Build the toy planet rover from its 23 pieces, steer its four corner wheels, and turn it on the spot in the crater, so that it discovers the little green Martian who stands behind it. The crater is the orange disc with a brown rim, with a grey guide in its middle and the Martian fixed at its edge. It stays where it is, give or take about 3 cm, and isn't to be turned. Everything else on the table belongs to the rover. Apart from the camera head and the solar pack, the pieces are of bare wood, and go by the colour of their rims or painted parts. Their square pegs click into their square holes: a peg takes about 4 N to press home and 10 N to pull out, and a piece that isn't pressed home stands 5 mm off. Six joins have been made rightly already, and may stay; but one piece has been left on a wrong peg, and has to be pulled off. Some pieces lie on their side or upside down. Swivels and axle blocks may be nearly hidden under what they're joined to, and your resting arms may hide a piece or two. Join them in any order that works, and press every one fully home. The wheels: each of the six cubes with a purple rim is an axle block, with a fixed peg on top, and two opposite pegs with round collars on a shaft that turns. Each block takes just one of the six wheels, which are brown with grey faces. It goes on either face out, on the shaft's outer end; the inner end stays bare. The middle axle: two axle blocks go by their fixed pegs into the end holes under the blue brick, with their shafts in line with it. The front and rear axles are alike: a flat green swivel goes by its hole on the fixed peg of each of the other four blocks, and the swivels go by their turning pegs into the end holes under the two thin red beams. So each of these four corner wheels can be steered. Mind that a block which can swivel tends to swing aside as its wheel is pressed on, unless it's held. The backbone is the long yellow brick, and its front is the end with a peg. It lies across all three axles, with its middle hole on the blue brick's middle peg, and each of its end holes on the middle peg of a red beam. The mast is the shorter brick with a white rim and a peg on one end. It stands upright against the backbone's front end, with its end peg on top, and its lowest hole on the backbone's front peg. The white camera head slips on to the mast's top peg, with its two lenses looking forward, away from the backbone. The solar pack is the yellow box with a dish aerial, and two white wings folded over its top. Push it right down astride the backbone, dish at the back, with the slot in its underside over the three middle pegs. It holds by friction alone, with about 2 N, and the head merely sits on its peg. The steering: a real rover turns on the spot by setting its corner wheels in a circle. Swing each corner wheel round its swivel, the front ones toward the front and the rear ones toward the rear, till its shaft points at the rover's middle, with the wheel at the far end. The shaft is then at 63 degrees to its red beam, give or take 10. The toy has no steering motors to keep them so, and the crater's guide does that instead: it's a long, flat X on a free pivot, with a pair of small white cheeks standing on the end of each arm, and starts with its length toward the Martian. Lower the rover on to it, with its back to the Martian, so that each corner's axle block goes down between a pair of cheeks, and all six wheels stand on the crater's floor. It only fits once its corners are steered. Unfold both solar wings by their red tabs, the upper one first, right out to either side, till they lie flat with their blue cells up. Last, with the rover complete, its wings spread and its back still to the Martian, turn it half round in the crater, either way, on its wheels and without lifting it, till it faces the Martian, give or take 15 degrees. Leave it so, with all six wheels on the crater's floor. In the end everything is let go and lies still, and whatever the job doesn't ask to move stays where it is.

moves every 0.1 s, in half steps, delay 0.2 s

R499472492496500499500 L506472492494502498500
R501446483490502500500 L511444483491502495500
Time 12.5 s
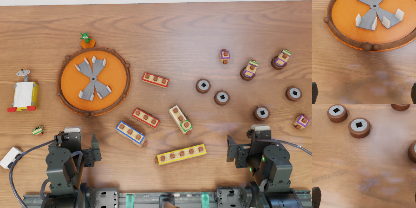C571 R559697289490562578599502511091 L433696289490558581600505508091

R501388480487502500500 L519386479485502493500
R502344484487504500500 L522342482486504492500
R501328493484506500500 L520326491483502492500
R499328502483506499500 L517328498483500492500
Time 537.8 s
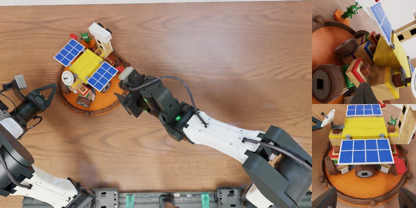C571 R468679322429544555561498579060 L409695331552525581558419488000

L508494503
L506498502
hold
hold
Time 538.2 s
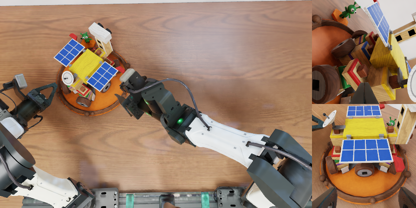C571 R469679321430544556561498579060 L410694332553525581558419488000

hold
hold
hold
hold
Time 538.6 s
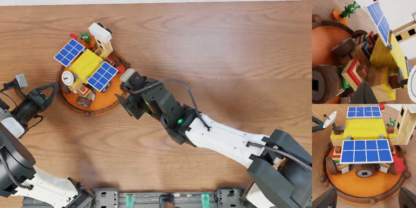C571 R468678321430544556561498579060 L411694332553525581558419487000

L507500508
L513502516
L524506524500500500500
L530510526
L531516519495496493500
L524520511492494491500
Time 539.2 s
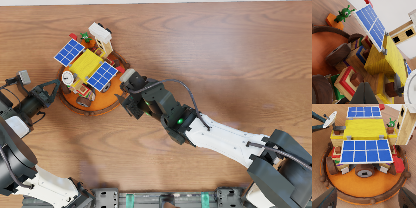C571 R468678321430544556561498579060 L414692336553523581562424481000

L517524498486494489500
L515524491484494488500
L514518486485492490500
L519514482482492491500
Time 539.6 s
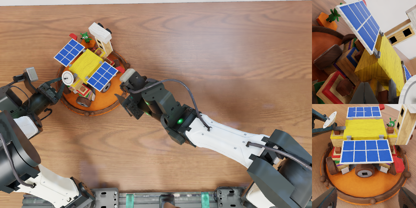C571 R468678321430543556562498579060 L418693337552524582560422484000

L525506481483494492500
L529506480482492494500
L535506479482492496500
L539506480482492496500
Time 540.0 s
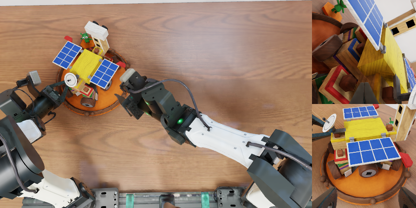C571 R468678321430543556562498579060 L421694334549529582559419493000

L538508484484492498500
L537508489485492496500
L533510490486492492500
L529512492486492489500
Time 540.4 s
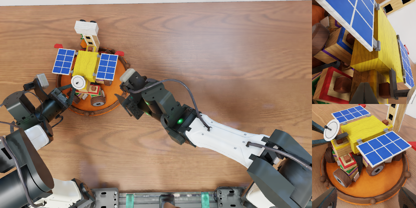C571 R468678321430543556562498579060 L427694331546534582560420501000

L522512495489492488500
L515510497490494490500
L510508497492496491500
L507508498494498495500
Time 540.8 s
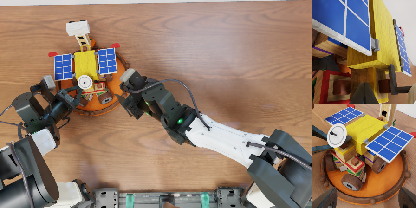C571 R468678321430543556562498579060 L432694330544536582556418506000

L504506498495500496500
L504506498
L506506499
L506506499
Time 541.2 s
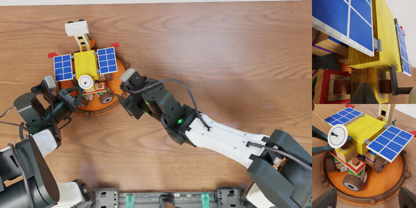C571 R468678321430543556562498579060 L432695330544537582555417508000

L504506498
L504506498
L504504498
L503504500
hold
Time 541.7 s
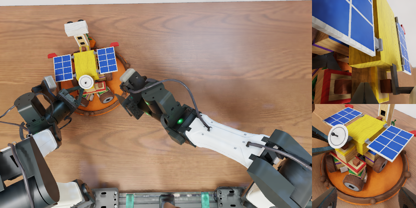C571 R468678321430543556562498579060 L432695330544537582555417508000

hold
hold
L494502498
L490502497
L480492489
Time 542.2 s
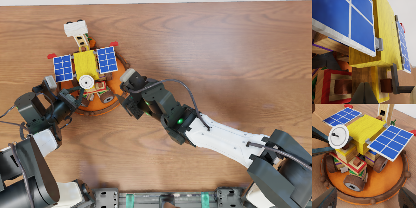C571 R468678321430543556562498579060 L432695330544538581554417509000

L471482485
L461456479508500506514
L456428478516502512506
L458402498519504525516
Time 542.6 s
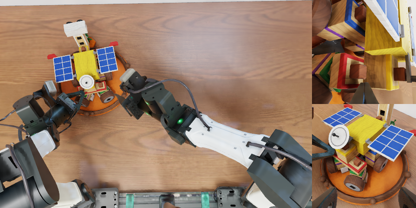C571 R468678321430543556562498579060 L431698324547542578548414517004

L463394514518506535512
L473382534517506549526
L476378547514506560519
L487370546511504570527
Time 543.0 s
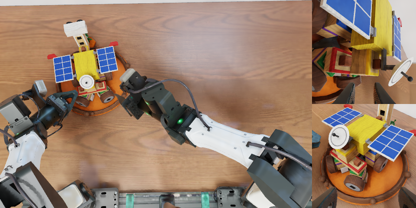C571 R468678321430543556562498579060 L428686323546545576554417517030

L491366537508504573519
L499376514509502581512
L500386500509502589500
L499412476509504599500
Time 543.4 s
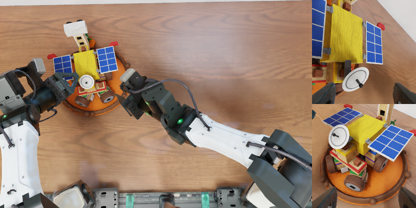C571 R468678321430543556562498579060 L433667327538558572575436512058

L492426465508504606500
L479442463509502599500
L466446468512500588500
L458458485512494563500
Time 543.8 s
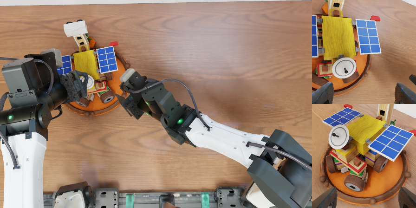C571 R468678321430543556562498579060 L440658320518571568596473503060

L460464496509492540500
L465468503509490525500
L473470505509494517500
L479470504510496513500
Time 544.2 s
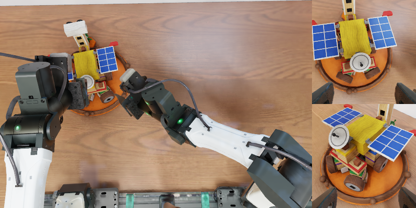C571 R468678321430543556562498579060 L437656317502572569600494502060

L483470505510496510500
L486472504509496507500
L490480503506498505500
L493490502
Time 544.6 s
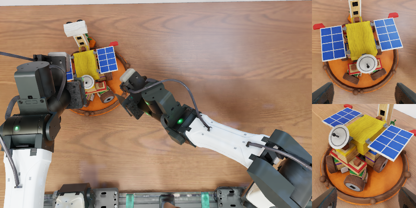C571 R468678321430543556562498579060 L436654317498571571600499503060

L499496502
hold
hold
hold
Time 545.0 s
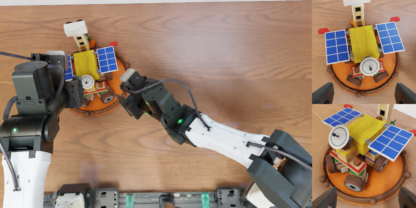C571 R468678321430543556562498579060 L435653317497570571600500503060

hold
hold
hold
hold
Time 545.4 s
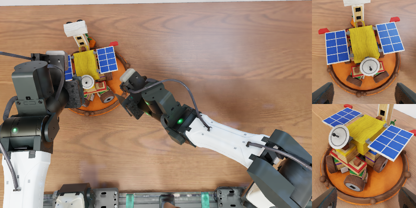C571 R468678321430543556562498579060 L435653318497570572600500503060

hold
hold
hold
hold
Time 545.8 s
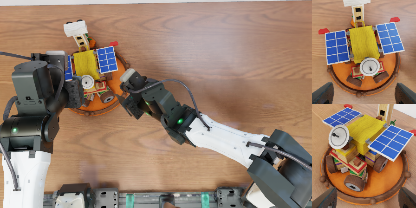C571 R468678321430543556562498579060 L435653318497570572600500503060

hold
hold
hold
hold
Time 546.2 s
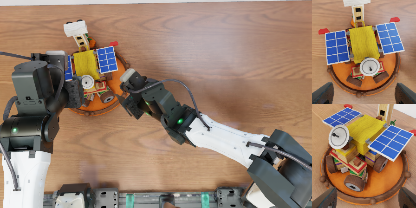C571 R468678321430543556562498579060 L435653318497570572600500503060

done
